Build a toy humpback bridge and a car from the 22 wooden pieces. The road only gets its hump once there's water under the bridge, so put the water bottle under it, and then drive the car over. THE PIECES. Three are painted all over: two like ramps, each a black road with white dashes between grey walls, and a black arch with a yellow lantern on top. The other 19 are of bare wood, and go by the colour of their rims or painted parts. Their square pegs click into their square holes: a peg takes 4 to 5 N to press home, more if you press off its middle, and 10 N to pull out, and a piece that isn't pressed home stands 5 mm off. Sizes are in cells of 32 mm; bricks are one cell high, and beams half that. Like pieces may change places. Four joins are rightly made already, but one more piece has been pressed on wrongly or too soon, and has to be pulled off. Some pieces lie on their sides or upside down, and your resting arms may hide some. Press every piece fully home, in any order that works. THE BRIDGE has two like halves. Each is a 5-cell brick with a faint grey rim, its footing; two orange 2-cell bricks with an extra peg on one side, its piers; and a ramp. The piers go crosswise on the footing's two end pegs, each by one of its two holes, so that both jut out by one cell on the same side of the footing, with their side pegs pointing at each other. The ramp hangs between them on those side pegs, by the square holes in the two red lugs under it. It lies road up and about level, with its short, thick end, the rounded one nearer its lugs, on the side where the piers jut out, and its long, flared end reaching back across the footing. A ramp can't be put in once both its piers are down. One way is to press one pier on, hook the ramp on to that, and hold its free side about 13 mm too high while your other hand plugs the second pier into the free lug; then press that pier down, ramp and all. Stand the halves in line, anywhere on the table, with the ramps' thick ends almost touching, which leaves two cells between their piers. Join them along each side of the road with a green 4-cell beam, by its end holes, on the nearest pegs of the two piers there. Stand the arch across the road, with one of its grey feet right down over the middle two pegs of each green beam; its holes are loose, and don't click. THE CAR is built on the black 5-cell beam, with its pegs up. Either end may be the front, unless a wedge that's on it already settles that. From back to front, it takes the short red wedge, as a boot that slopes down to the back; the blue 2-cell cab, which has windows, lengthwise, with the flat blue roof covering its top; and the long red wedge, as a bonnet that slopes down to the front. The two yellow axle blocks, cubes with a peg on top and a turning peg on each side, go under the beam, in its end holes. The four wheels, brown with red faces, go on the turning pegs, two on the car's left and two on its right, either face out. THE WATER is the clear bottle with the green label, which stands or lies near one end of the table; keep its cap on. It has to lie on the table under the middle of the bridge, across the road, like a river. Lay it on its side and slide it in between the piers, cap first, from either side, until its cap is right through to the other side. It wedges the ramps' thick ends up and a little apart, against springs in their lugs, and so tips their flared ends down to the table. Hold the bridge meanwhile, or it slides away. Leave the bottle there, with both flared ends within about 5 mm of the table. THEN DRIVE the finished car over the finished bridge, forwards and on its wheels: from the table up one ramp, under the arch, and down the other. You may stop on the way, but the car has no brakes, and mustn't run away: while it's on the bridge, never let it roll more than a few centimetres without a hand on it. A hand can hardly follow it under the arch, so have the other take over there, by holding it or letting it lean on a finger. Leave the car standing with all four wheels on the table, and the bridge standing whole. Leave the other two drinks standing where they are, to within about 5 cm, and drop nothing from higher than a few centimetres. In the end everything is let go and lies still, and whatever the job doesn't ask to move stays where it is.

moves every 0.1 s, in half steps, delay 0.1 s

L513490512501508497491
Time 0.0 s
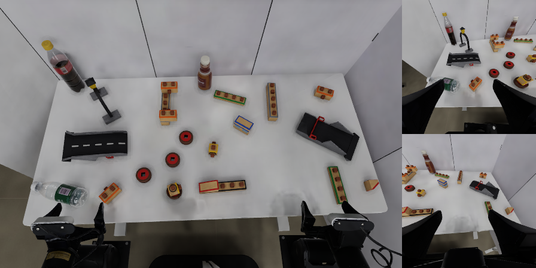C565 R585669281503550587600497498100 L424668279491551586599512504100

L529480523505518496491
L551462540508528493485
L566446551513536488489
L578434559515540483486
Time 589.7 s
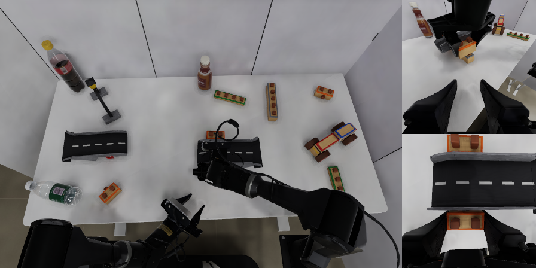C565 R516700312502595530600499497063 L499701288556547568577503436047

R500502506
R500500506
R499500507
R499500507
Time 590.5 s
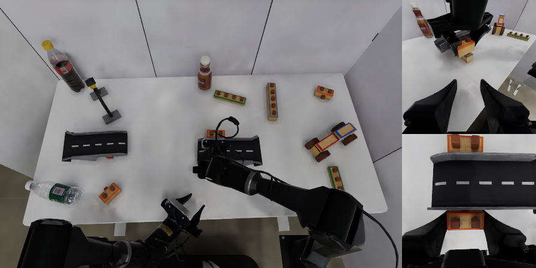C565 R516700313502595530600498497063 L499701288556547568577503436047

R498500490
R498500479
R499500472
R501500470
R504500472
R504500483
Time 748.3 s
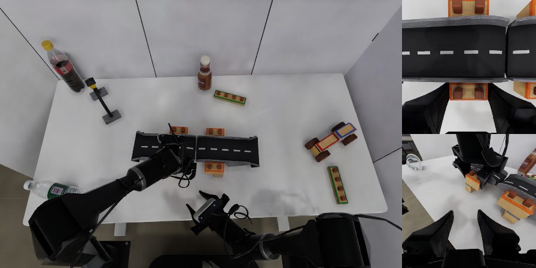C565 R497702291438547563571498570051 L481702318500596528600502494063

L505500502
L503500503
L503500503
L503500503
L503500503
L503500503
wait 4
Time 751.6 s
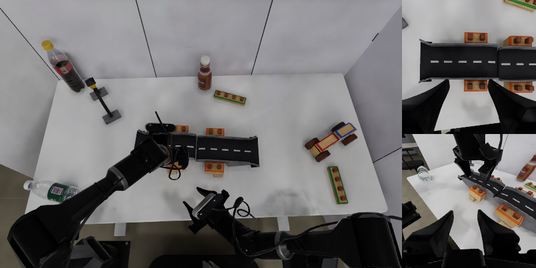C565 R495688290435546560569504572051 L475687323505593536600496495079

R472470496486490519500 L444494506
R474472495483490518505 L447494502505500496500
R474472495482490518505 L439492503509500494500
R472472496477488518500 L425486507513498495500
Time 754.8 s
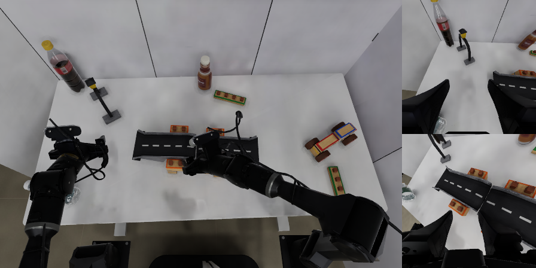C565 R495687319447575540582533546055 L421666326491567574599503510079

R508488589502520488500 L506516493
R509490565501516491500 L506516493
R514490566501518491500 L506516493
R519490574503520490500 L504514494
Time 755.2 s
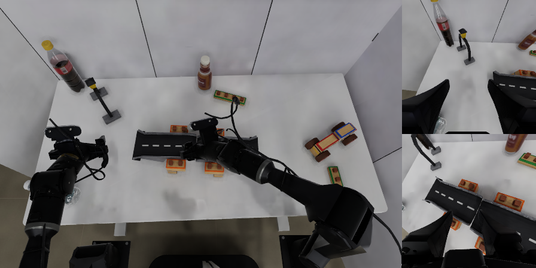C565 R496686330455577544588529539055 L421666326491567574599503510079

R524488590504524488500 L504514494
R522490564503518490500 L506514493
R526492565501518491500 L506514493
R531490571503520490500 L507514495
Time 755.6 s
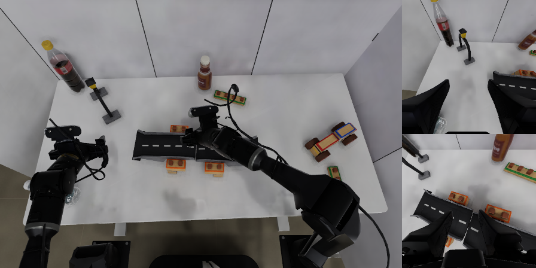C565 R498686341464579549593523530055 L421666326491567574599503510079

R537488586503526490500 L504516494
R529490561503520492500 L504514494
R535490559503520492500 L506514493
R540490566503522492500 L506516493
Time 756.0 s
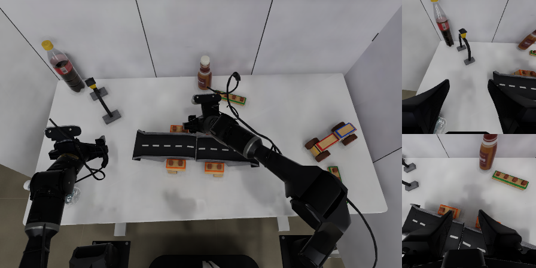C565 R502686352473580554596518521055 L421666326491567574599503510079

R550488581504528490500 L507514495
R541490559503522492500 L504514494
R545490557503522492500 L504514494
R549488562503524492500 L504516494
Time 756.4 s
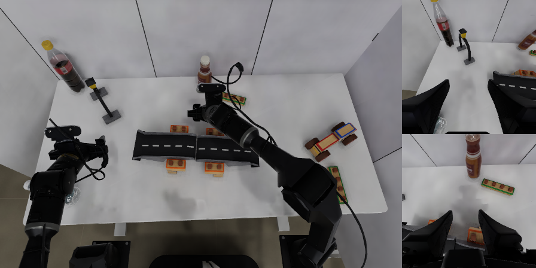C565 R507685362483580557599514510055 L421666326491567574599503510079

R560488573505530491500 L506514493
R550488553503524492500 L506514493
R553488552505524491500 L507514495
R559488554505528491500 L506514493
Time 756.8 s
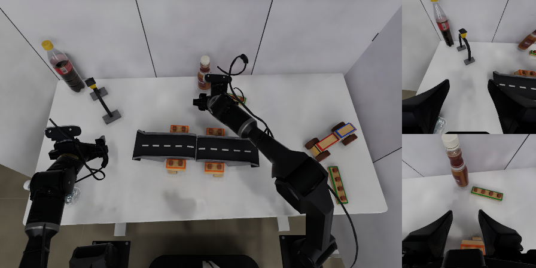C565 R514685372494580560600509498055 L421666326491567574599503510079

R569486563508532493500 L504514494
R578494563507536491500 L504516494
R581502562507536491500 L504514494
R574506554505532491500 L507514495
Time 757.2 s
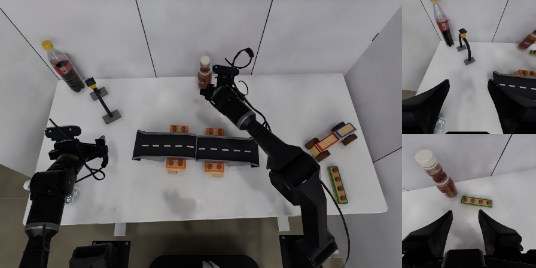C565 R523685381507577563598505483055 L421666326491567574599503510079

R554520536501524493500 L507516495
R534528521500516496500 L506514493
R519532510498510496500 L504514494
R514528507499508498500 L504514494
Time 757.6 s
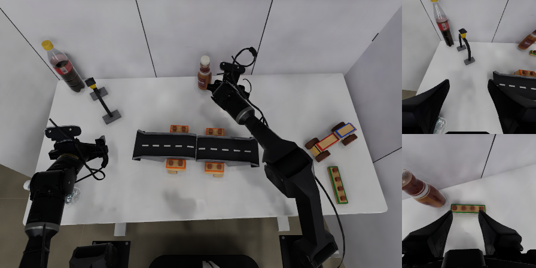C565 R530690387517577562596502472055 L421666326491567574599503510079

R513522505501506497500 L504514494
R512518504 L506514493
R512516504 L506514493
R510514503499504498500 L507514495
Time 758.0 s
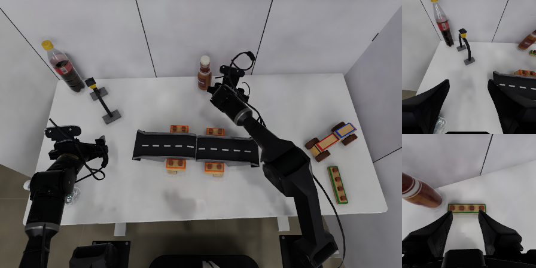C565 R530694387519577561595501470055 L421666326491567574599503510079

R508514503 L506516493
R510514503 L504516494
R510510503 L504514494
R508506503 L506514493
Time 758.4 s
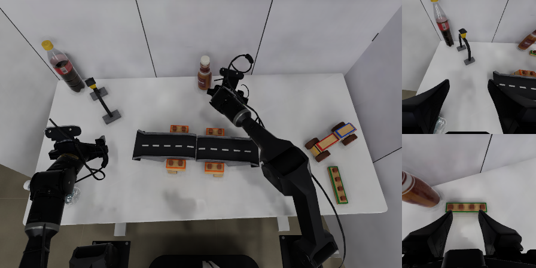C565 R531698387520577560595500469055 L421666326491567574599503510079

R508502503 L506516493
R510498503 L506516493
R510498503 L504514494
R510498503 L504516494
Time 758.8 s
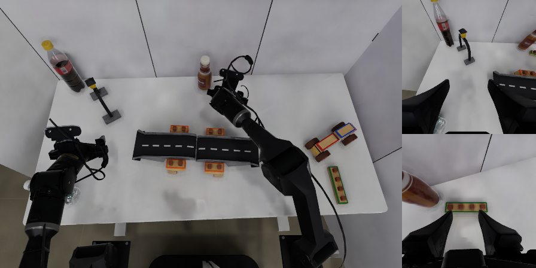C565 R531699387520577560595500469055 L421666326491567574599503510079

R510496503 L504516494
R510496503 L506514493
R510496503 L506514493
R508494503 L507516495
R508494503 L506516493
R508496503 L504514494
R508496503 L504514494
R508494503 L506514493
R508494503 L506516493
R508496503 L506516493
R508494503 L506514493
R508496503 L506514493
R508496503 L504516494
R508496503 L504516494
R509500507 L506514493
R509504511 L506514493
R506506515 L506516493
R503506518503502501500 L504516494
R502498516 L504516494
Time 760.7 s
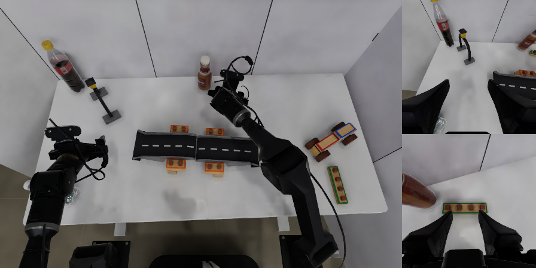C565 R532701388521577560595499468055 L421666326491567574599503510079

R503494512 L506514493
R501490508 L506514493
R500490506 L507516495
R500490506 L506516493
R500490506 L504514494
R500490506 L504514494
R500490506 L504516494
R500490506 L506514493
R500490506 L506516493
R500490506 L506516493
R500490506 L506516493
R500490506 L506516493
R500490506 L506516493
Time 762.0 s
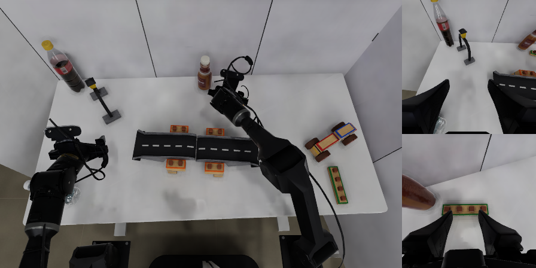C565 R532701389521577560595500468055 L421666326491567574599503510079

R502492504 L504514494
R502494504 L504516494
R502494504 L504516494
R502494504 L506514493
R502494504 L506516493
R502494504 L507516495
R502494504 L507514495
R502494504 L504516494
R502494504 L504516494
R501494502 L504514494
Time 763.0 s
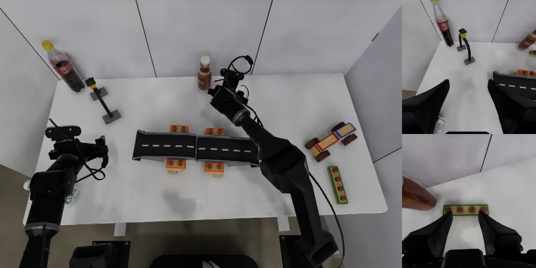C565 R532701389520577561595500468055 L421666326491567574599503510079

R501496502 L506514493
L506516493
L507516495
L506514493
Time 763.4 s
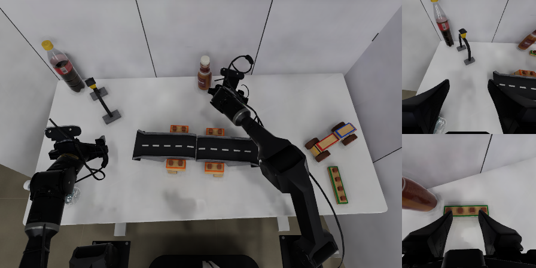C565 R532700389520577561595500468055 L421666326491567574599503510079

L504514494
R504512505 L504516494
R506522509 L504514494
R506522509 L506514493
R503522507 L506516493
R501518508 L507514495
R501518508 L504514494
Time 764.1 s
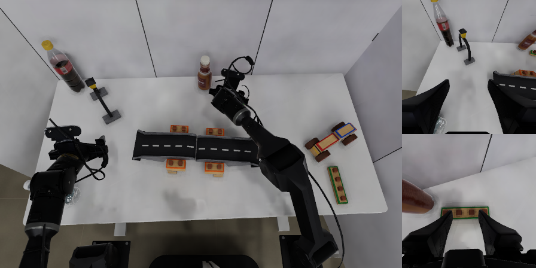C565 R533703391521577561595500468055 L421666326491567574599503510079

R501518508 L504516494
R501516508 L504516494
R499514509 L507514495
R499510507 L506516493
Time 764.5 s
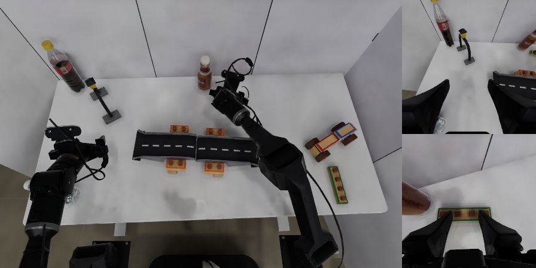C565 R533707392521577560595500468055 L421666326491567574599503510079

R498506505 L506516493
L504514494
L504516494
L506516493
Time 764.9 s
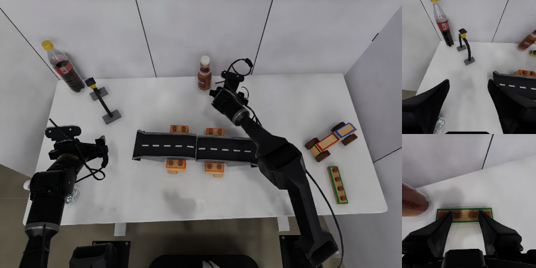C565 R533708392521577560595500468055 L421666326491567574599503510079

L507514495
L507516495
L504516494
L504514494
L504516494
L506514493
L506514493
L506516493
L504516494
R500500500501498502478 L504514494
R500500500501498502478 L506516493
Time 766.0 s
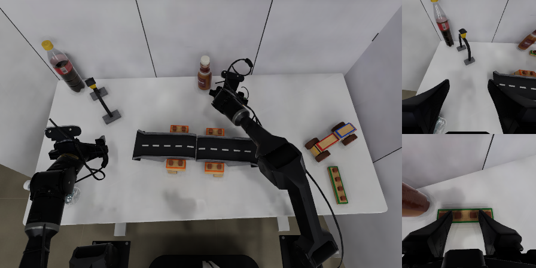C565 R533708393520577561595500468050 L421666326491567574599503510079

R501500497500500500488 L506516493
R503500497500500500489 L506516493
R502502495499500498489 L504514494
R502502495 L504516494
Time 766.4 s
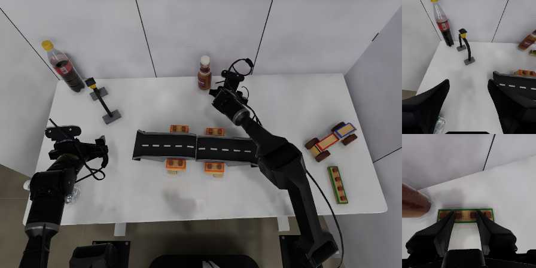C565 R533707393520576562595501468045 L421666326491567574599503510079

R502502495 L506516493
R502502495 L507514495
R502502495 L506516493
R502502495 L504516494
R501502493 L504516494
R501502493 L504514494
R502502495 L506516493
R502500495 L506516493
R500500496 L507516495
R500500496 L506514493
R500500496 L504514494
R500500496 L504516494
R499476492 L504516494
R495450489496500500490 L506516493
R469428465497496499490 L506514493
R440416442498490501490 L507516495
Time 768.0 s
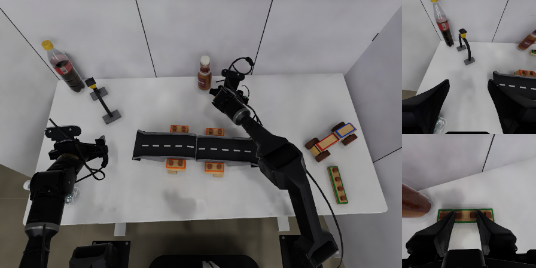C565 R533705393521576561595500468045 L421666326491567574599503510079

R414414423501486502490 L506514493
R404422412499482503490 L504514494
R419442412496484502490 L504516494
R436458418496488500490 L506516493
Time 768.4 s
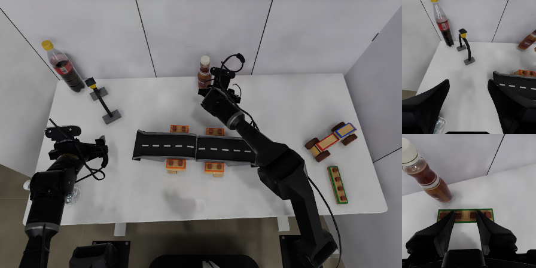C565 R521690382516576564597501475045 L421666326491567574599503510079

R447466422496490500490 L506514493
R467480446497494499490 L504514494
R468486444497494499490 L504516494
R463490435497492499490 L506516493
